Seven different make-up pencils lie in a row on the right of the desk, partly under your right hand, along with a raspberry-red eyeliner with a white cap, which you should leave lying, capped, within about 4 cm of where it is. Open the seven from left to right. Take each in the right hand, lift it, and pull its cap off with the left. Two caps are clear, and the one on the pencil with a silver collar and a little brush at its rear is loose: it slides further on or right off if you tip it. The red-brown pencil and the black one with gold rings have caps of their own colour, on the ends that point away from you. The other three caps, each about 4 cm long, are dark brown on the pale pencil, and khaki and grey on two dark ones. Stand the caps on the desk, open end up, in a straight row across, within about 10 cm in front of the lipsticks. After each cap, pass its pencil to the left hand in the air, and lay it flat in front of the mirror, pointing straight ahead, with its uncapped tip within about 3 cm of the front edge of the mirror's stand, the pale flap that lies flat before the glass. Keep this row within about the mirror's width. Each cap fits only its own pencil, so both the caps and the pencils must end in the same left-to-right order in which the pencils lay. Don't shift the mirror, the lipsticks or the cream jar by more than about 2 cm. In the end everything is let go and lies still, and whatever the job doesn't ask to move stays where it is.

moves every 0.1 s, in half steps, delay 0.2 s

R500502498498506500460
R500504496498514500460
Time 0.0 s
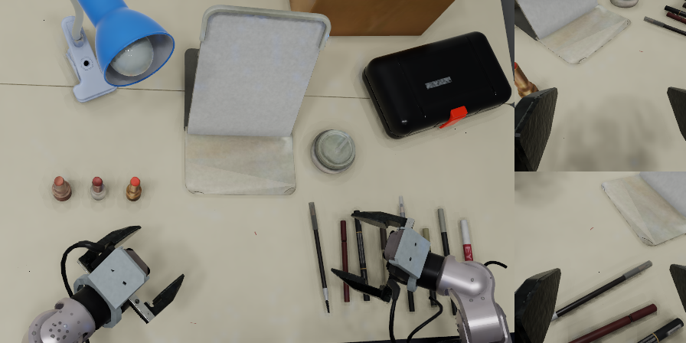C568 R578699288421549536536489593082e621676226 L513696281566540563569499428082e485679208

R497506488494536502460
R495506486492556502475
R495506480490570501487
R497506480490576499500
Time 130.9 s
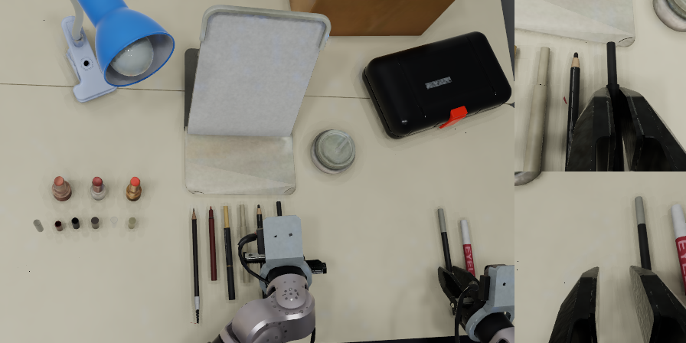C568 R623707282484561578599512510023e626669203 L559711294512565576596474507009e521689232

R526496499501504490500 L498522502
R520498497500504494500 L498512502
R520498497500504496500 L498506502502498498514
R518498499500504496500 L498504500500498498510
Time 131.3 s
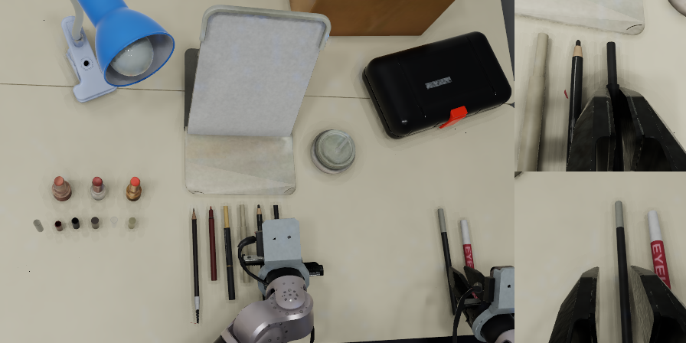C568 R628707282491560579600503509023e626669202 L559715294510566575597477507009e521689232

R516496499 L496502500500500500507
R512496501 L496502500
R508498500
hold
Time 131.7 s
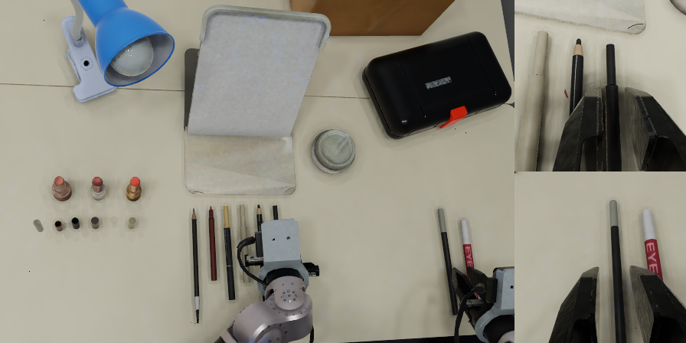C568 R630707281493560579600502508023e626669202 L559716294510565575597477508018e521689232

hold
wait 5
R498506504 L504490502504502500500
R498514508 L506480504510502501500
R497534514 L514458507522508501500
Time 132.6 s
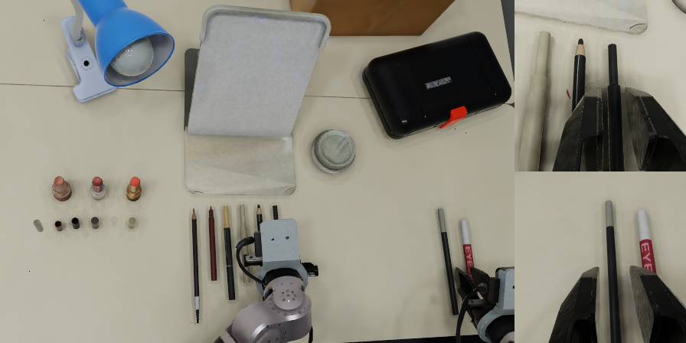C568 R631706282494560579600501507023e626669203 L558716294510565575597476508018e521689231

R495552518 L519440511532512502500
R495556512 L516450509526510501500
R496554504 L512466505518506501500
R496540500 L506482504508502500500
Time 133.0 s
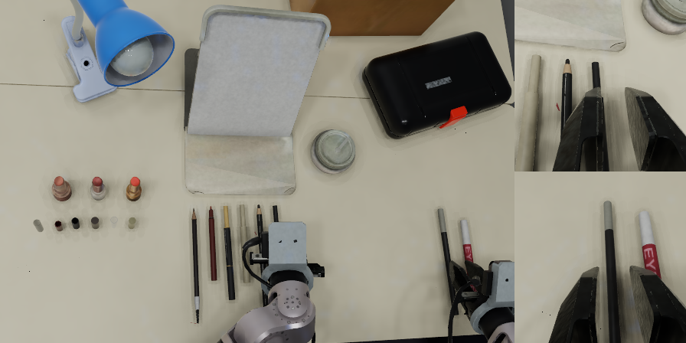C568 R631711285494560580600501507023e625672205 L561709295514556582597476500018e520689231

R494528500 L502490504
R494516498498498500476 L500494502
R492510498498498500476
R492506500500500500489
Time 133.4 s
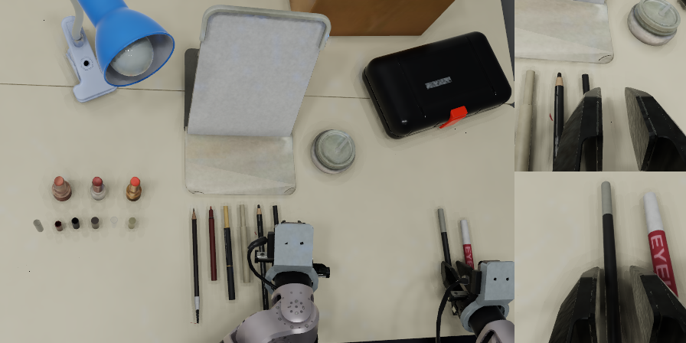C568 R631717285495560579600500507017e624674207 L562707295515552584597476497018e519689232

R494506500500500500492
R494506500498500500492
R492506498498498502492
R492506498
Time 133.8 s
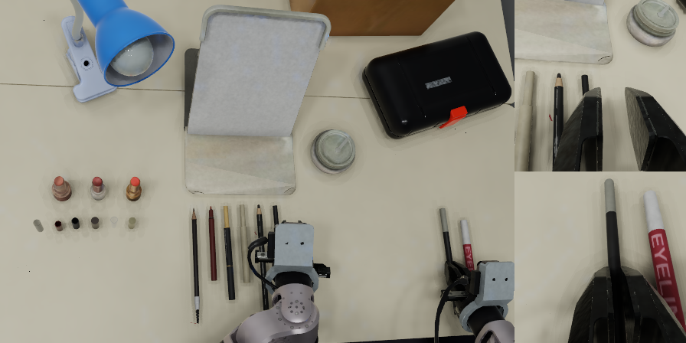C568 R631717286495560580600500506008e623674207 L562706295515552584597476497018e519689232

R492506498
R494506498
R496504498
R496506496
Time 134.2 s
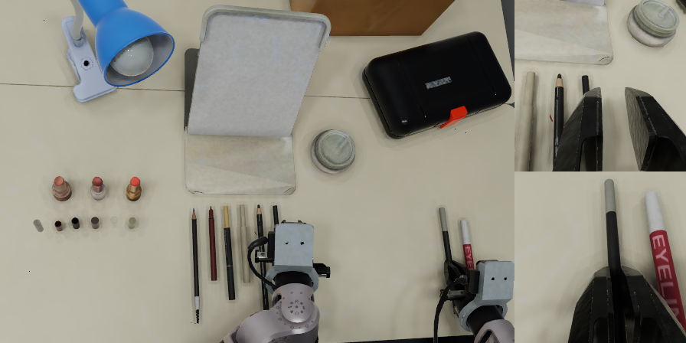C568 R631717286495560580600500506008e623674207 L562706296515552584597476497018e519689232

R496504496
R496504496
R498504496
R498504498
R498504498
hold
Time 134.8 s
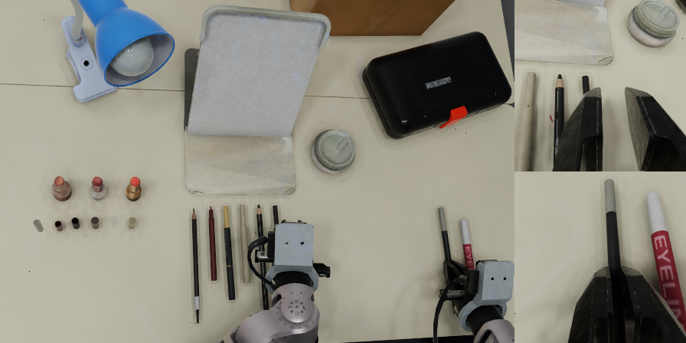C568 R631717286494560580600500507008e623674207 L562706296515552584597476497018e519689232

hold
hold
hold
hold
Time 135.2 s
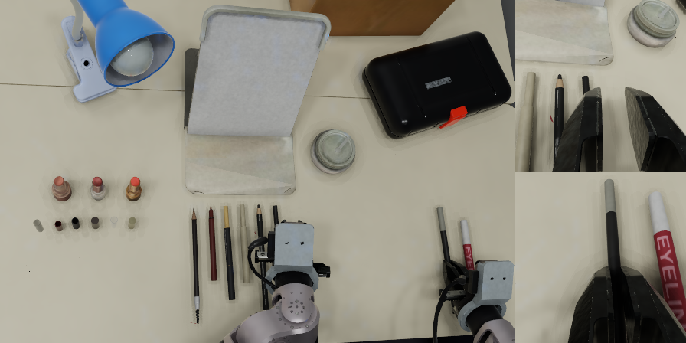C568 R630717286494560580600500508008e623674207 L562706296515552584597476497018e519689232

R502492498 L500500500504502504500
R502482498 L500500500505502510500
R486456501500496500492 L492496502515504529500
R476432507502490498492 L484492501522504545500
R437422515506476500492 L474486499527506558510
R406418527510466501492 L466482498529508562510
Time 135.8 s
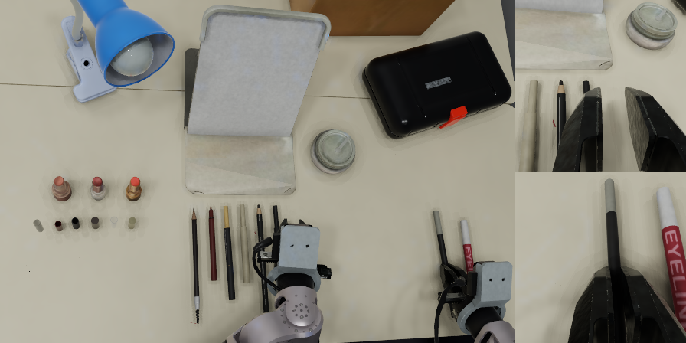C568 R628716284491563577600502510008e624673207 L561705296512548587599486494018e519689233

R384428526510458503492 L464476498529508564506
R376434526510454503492 L464474498531508564500
R373442521508452502492 L466474496531508564500
R371446517506452502492 L464474496531508564500
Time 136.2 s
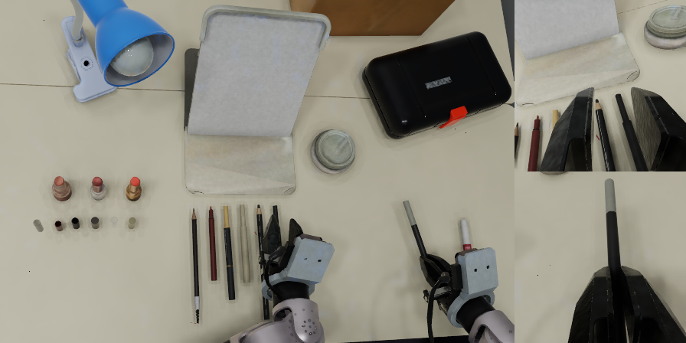C568 R611705286474562574595503531008e627669209 L556701296501534594597524490028e516687236

R373446515506454502492 L464472498531508564500
R371450513504454502492 L464472498531506564500
R373452513504454502492 L464472498531506564500
R375456511502454502492 L462472498531506564500
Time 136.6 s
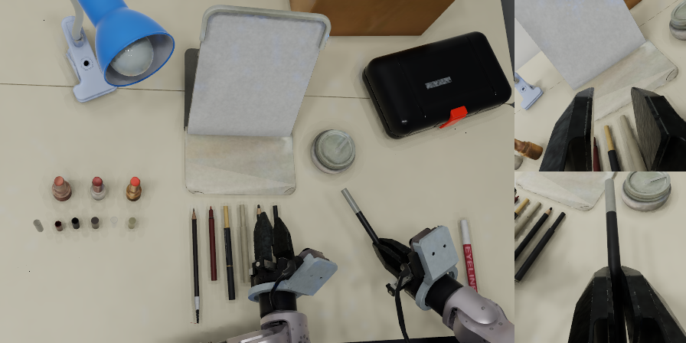C568 R591698289454560565584505555008e628669219 L551697295498518598582556492028e512686238

R381460510500458504492 L462472500533506564500e470490504
R389462510500460502492 L464472500533506564500e470490502
R423474508500472502492 L464470500533506564500
R457484510500484500492 L466470498531506564500
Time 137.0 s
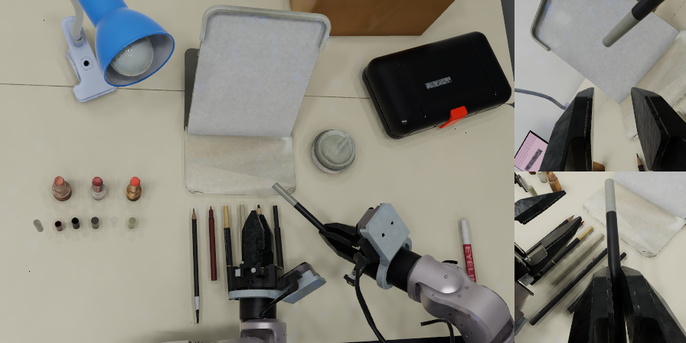C568 R565689291434558547561505579008e622669237 L544692295500496600551586503028e506683241

R485488513 L470476498527506554500
R495480518508502502492 L472480499524504545500
R501480516510504503492 L482486501515502527500
R501478516510504503492 L490492501509500515500
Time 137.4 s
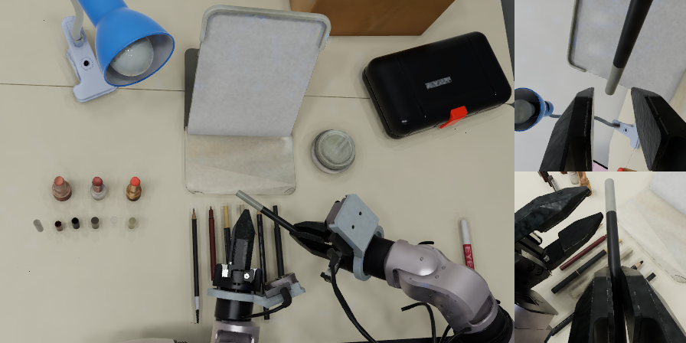C568 R556688289429560536551509586008e617668244 L540687294510481598519597517028e501679243

R501476516510504503492 L492494504504496504500
R501476516510504505492 L492494506
R501478516508502504492 L490494505
R499484510506502502492 L490494505
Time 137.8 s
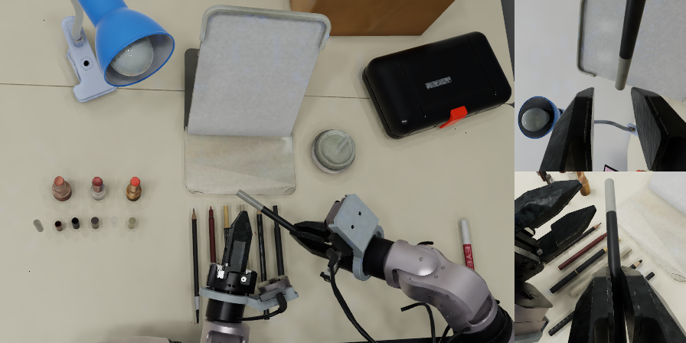C568 R557688290429560537552508585008e617668244 L539686294514478597511597521028e500678244

R500492506 L492496504
R502498504 L494498504
L496500502
hold
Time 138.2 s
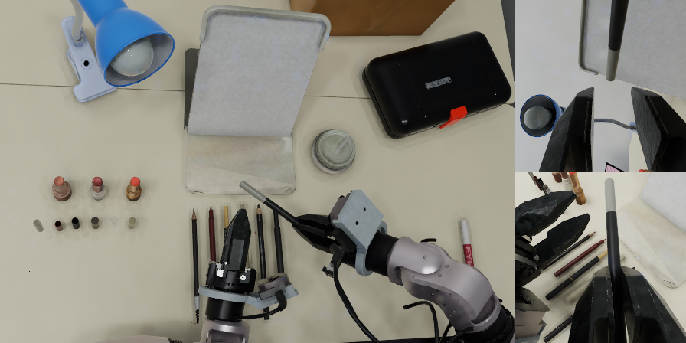C568 R557686292429558540553506585008e617668245 L538686294512477597510597521028e500678244

hold
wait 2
L504500504
L505498510
L517494527
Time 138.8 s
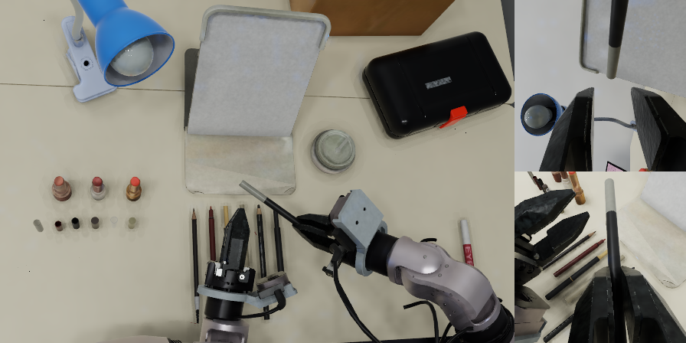C568 R557686292429558540553506585008e617668245 L538686295512477597510597522028e500678244

L526490541
L524494539
L514498531
L507502516498500500473
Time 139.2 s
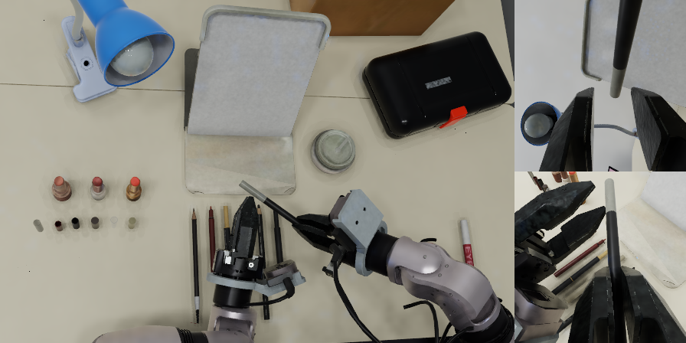C568 R557686292429558540553506585008e617668245 L541684299512475596510597523028e503677246

L503500510498500500473
L504502504498500500486
L504500502498500500492
L502500502498500500492
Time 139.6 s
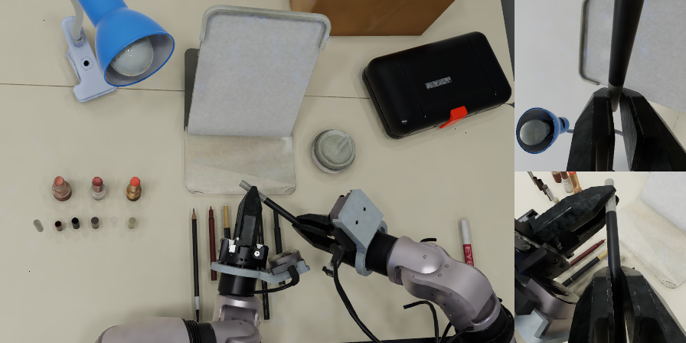C568 R557686292429558540553506585008e617668245 L542684302512476596509597523009e504676248

L502500502498502500492
R502500498 L500498504
R502500496 L498498504
R509502490 L485500511
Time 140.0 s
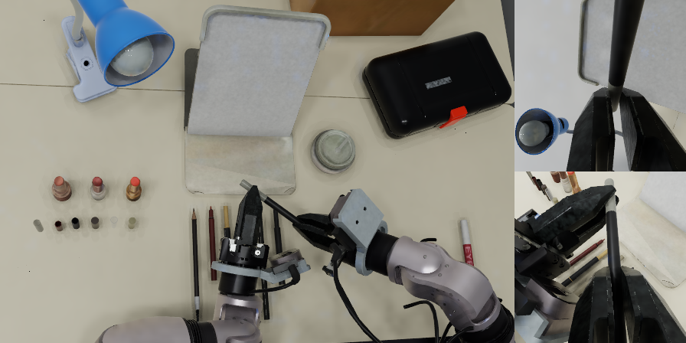C568 R557686292430558541553506584008e617668245 L542684302512477597509597522009e504676248

R515502485 L473500517
R519504481 L465500522
R523508479 L451504525500492506492
R513508485 L465500518502494502492
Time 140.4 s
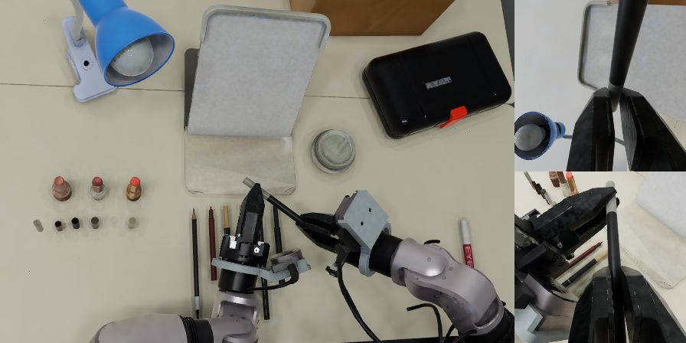C568 R558685292429557542554505584008e618668243 L542683303515477596513597522009e503675249

R506504492 L487496509
L496496504
L496498504
L496498502
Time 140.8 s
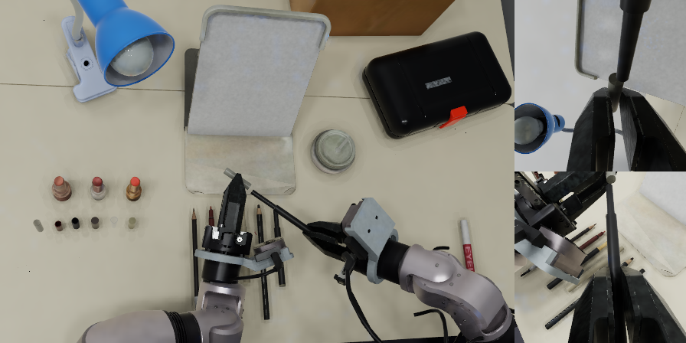C568 R560686289429558540553506585008e620667241 L537684306512477597510597522009e500673249

L496498502
L498496502
hold
hold
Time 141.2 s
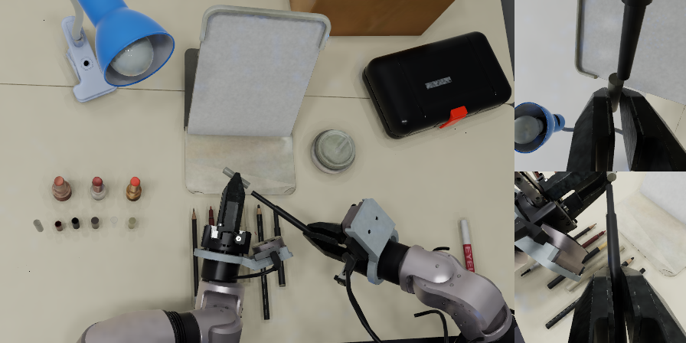C568 R560686289429558540553506585008e620667241 L536684306512477597510597522009e500673249

hold
L497500490
L493500480
L485500447498498494492
L478500421495496486492
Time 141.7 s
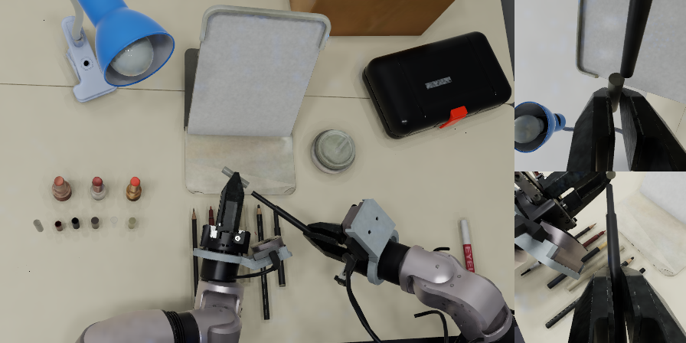C568 R560686289429558540553506585008e621667241 L536684306512477597510597522009e499673248

L478496425490490461492
L485494443487484443492
L489496471484480429492
L491498489482478425492
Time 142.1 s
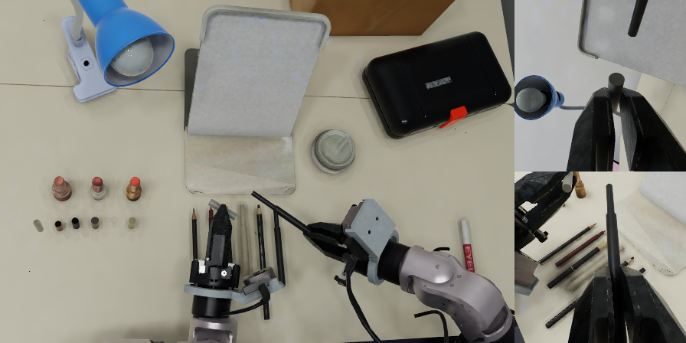C568 R560686289429558540553506585008e621667241 L532684294504480598522596519009e496678241

R500502500496502508492 L480512501480478423492e523538451
R498504500491506516492 L468526502478478423492e515534447
R494508502482512529492 L458534506482478423492
R490508505476518541492 L453534510484480421492
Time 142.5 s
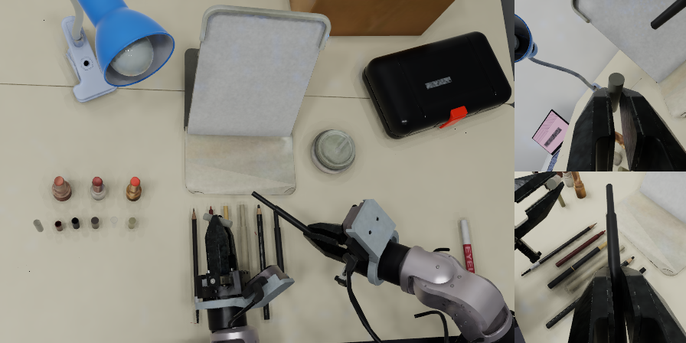C568 R560686289429558540553506584008e621667241 L530685292487492599555582514009e499684234

R490510507472522547492 L456544508480480419492
R490508507469522548492 L458546506480480419492
R490508507469522550492 L458544506480480419492
R490510507469522550492 L458546506480480419492
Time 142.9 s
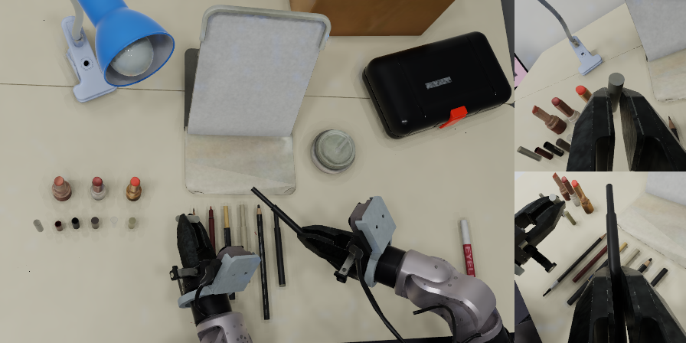C568 R559689289421546540557533575008e618674236 L520693293472515595586547518009e499687225

R490510507469524550492 L466542504484484433492
R490510505469522550492 L476538503487488447492
R490510505469522550492 L492542502492496468492
R490512505469522550492 L502548500495500484492
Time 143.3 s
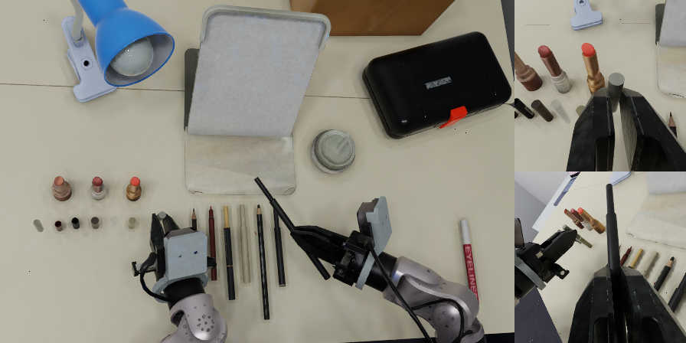C568 R557691290416531544554559560008e615680232 L512700294471535589596513526009e499689220

R488512503469522550492 L508548498496502494492
R488512501469520550492 L510544499
R488512501471520549492 L512536497
R486512501471518549492 L512528495
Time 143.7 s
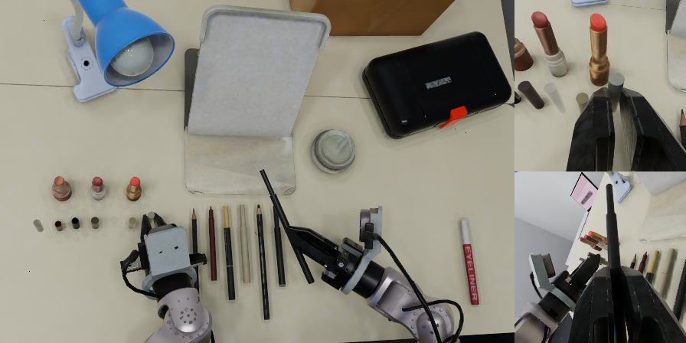C568 R555694291417513554537585537008e608687226 L510707295473541587596502529009e500689218

R488508499478512537492 L512520493
R488504497485506525492 L512518493
R490500495493502514492 L512514493
R488498493496498508492 L512510495
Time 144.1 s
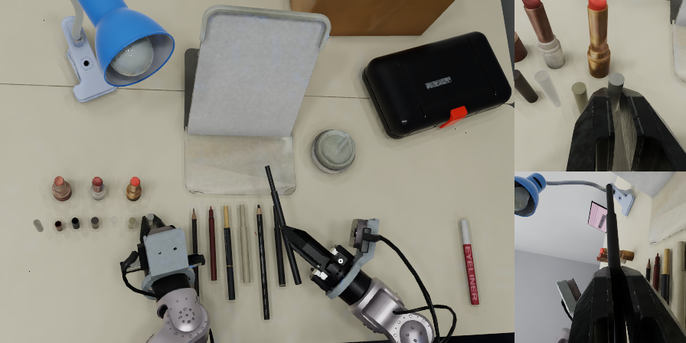C568 R555696292422502563518596520008e603690222 L510711296473541587596502529009e500689218

R488498493 L512508493498504496514
R486500491 L512508493498504496509
R486500491 L512506493498504496506
R486498491 L512506495
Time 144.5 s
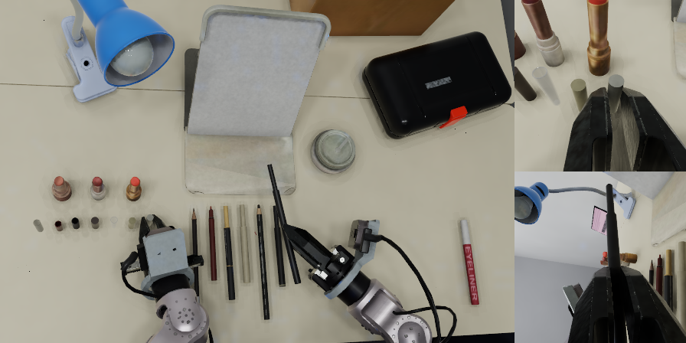C568 R555696293423500564515597517008e602690221 L510711296473541587596502529015e500689217

R488498491 L510504495
R490500493 L508502496
R494500496 L506502498
hold
